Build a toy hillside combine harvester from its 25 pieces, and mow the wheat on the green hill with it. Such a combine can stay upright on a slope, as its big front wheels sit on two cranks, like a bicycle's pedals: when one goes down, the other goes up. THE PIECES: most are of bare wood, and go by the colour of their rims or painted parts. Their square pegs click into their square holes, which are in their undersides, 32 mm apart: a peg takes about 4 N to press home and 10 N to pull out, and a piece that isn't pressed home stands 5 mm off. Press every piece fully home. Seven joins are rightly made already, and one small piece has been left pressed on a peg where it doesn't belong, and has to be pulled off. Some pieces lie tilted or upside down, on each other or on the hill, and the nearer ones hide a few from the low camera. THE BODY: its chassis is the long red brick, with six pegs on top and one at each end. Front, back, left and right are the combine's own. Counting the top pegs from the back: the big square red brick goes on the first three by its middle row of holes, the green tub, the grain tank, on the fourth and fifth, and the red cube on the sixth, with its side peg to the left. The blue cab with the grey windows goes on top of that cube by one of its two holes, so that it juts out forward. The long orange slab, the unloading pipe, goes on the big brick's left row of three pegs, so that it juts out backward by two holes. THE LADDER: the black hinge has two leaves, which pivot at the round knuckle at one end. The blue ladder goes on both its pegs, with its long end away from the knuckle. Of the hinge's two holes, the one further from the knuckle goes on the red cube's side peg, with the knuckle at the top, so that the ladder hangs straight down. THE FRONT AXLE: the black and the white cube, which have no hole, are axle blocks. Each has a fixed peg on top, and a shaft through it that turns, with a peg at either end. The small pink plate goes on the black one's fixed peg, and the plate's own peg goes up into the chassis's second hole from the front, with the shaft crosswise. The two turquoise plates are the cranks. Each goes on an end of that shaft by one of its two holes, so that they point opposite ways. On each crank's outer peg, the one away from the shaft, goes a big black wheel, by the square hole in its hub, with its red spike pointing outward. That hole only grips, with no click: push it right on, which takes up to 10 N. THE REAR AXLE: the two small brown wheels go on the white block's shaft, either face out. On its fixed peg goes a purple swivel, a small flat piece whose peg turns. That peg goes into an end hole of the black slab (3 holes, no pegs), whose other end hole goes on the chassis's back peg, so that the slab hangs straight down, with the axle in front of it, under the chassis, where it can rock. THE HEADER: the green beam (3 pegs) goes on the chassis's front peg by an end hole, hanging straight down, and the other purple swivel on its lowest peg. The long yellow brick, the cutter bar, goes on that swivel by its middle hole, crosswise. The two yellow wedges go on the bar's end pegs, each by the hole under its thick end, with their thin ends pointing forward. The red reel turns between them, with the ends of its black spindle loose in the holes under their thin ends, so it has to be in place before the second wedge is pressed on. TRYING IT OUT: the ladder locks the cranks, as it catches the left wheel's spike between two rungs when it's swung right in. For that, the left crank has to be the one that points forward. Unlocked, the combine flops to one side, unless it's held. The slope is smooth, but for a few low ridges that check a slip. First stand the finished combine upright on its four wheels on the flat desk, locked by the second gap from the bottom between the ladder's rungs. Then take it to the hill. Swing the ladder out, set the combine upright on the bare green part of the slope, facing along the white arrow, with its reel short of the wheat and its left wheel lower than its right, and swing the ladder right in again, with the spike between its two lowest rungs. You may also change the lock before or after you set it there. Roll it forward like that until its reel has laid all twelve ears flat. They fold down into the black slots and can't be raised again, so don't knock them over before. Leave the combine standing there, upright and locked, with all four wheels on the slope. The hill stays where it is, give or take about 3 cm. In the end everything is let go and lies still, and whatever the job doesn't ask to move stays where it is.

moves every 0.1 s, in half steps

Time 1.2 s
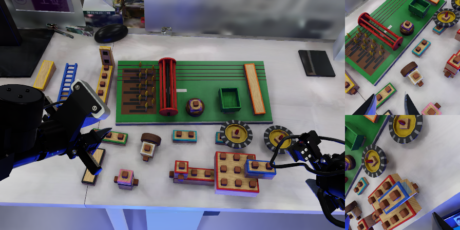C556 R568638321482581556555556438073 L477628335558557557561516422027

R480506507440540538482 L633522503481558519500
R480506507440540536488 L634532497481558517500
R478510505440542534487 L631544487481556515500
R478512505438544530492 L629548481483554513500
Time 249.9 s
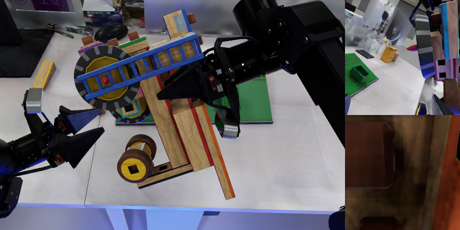C556 R498593327407528475503439420031 L472619332589478540525450417078

R495466484491490521490 L491416453481500459500
R497474486493492517490 L497428462484502467500
R497478490495494514490 L502436472486502473500
R498486494497496510490 L514458497489498483500
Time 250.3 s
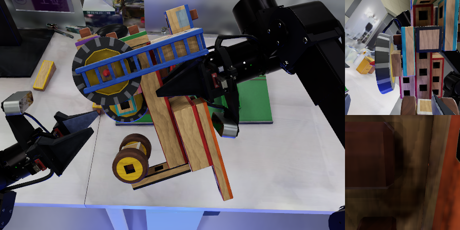C556 R498590326406521472509438422031 L474607323586466537511440421078

R500492496498498504490 L523474516491496489500
R500494496 L514486523496492494500
R500494496 L499490518500490496500
L495492512502492496500
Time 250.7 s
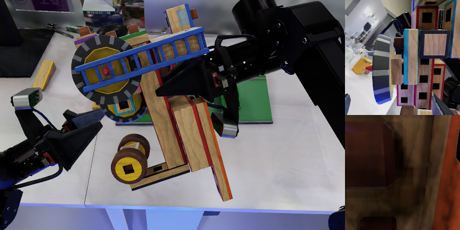C556 R498589325406520472510437423031 L477605324586466538509437423078

L495490510502492496500
L493490509502492496500
L493490511502492496500
L494492506
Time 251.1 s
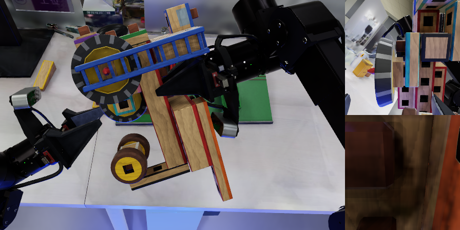C556 R498589325406520472510438423031 L476605325585465540510437423078

L496494504
hold
hold
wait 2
L517492509
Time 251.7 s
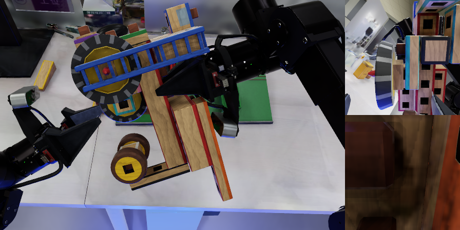C556 R498589325406520472510438423031 L476604325584464541510437423078

L533486518
L538488521
L534492522
L529492516
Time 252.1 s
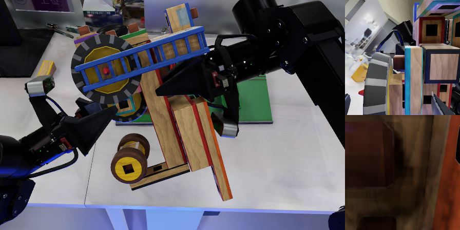C556 R498589325406520472510438423031 L483601329584464541510437423078

L527494514
L521496511
L515498509
L508500503
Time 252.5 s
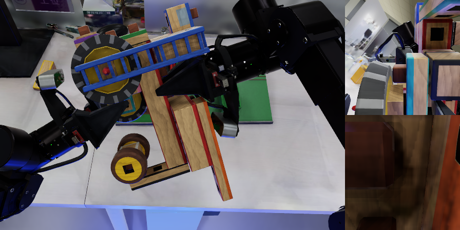C556 R498589325406520472510437423031 L486599331584464541511437423078

L504502502
L502502500500500500475
L502502500500500498475
L502502500500500500486
